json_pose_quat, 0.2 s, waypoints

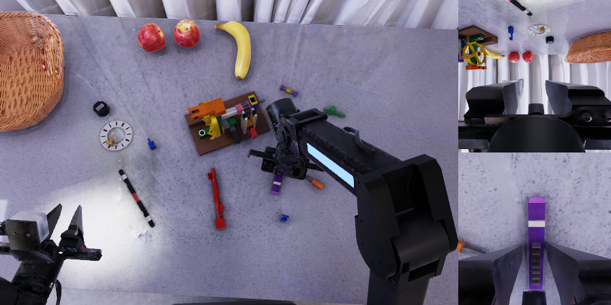R 369 -137 13, -3 1 -100, 28 96 0, 27. L 256 284 191, 91 -8 -41, 9 100 1, 33. Camera 156 -5 766, 34 -1 -94, -3 -100 0
{"right": {"position": [0.369, -0.137, 0.013], "rotation": [0.015, -0.140, -0.990, -0.005], "gripper": 0.027}, "left": {"position": [0.256, 0.284, 0.191], "rotation": [0.545, 0.041, 0.837, -0.023], "gripper": 0.033}}

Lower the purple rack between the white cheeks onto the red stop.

{"right": {"gripper": 0.023}, "left": {"rotation": [0.544, 0.042, 0.838, -0.023]}}
